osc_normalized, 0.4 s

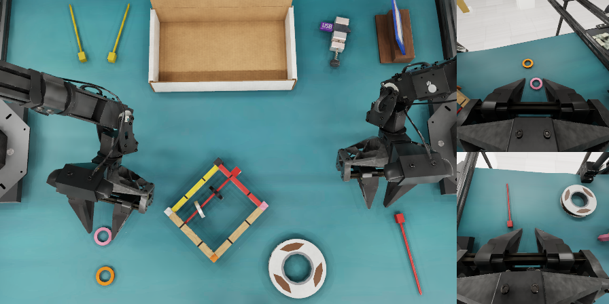R -103 -254 50, -73 -3 -68, -5 100 1, 26. L -141 222 42, -83 22 -52, 26 97 -1, 37. Camera -166 4 766, 21 0 -98, -2 -100 0

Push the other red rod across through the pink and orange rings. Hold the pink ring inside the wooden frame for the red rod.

[-0.031, -0.115, -0.008, 0.004, -0.006, 0.107, 0.19, 0.001, 0.002, -0.003, 0.000, 0.000, 0.000, -0.14]
